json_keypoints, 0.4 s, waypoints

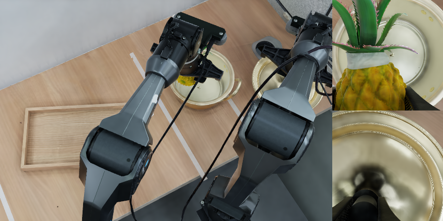R 184 -411 136, 9 -9 -99, -81 -59 -2, 22. L 304 -210 135, 16 -20 -97, -78 -63 0, 54. Camera -113 48 979, 37 -18 -91, -43 -90 0
{"right": {"points": [174.0, -401.0, 255.5, 201.5, -398.8, 136.9, 167.2, -423.6, 136.0]}, "left": {"points": [284.8, -186.6, 250.5, 275.8, -233.6, 134.4, 333.0, -187.2, 134.6]}}

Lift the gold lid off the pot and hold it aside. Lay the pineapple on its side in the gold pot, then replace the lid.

{"right": {"points": [165.5, -404.3, 261.0, 183.9, -411.1, 142.2, 167.5, -422.6, 142.0]}, "left": {"points": [278.2, -199.3, 254.9, 279.2, -240.8, 139.6, 317.9, -209.7, 139.5]}}
